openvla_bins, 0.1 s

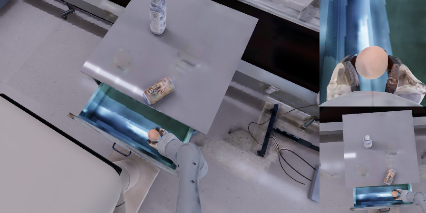R -27 133 797, -53 -19 83, 55 -82 16, 48. Camera 657, 0 -29 -96

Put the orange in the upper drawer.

128 129 129 128 128 128 6
